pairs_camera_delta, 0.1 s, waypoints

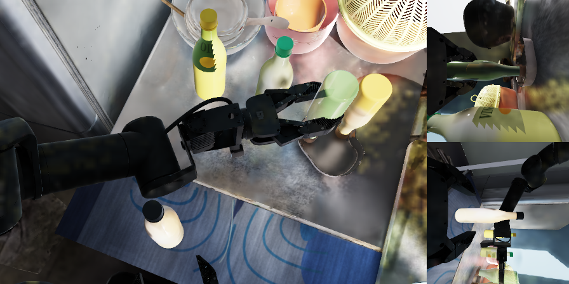R -74 199 734, -28 -89 36, 96 -26 9, 99. L 212 -66 755, 97 -21 7, -23 -92 33, 47. Camera 850, 0 -34 -94

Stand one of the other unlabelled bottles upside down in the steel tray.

R: position x=-1 y=+0 z=-1 rotation rx=+0.1 ry=+0.4 rz=-0.3 grip=+1 | L: position x=+1 y=+0 z=+7 rotation rx=+0.0 ry=-0.1 rz=-0.6 grip=-46
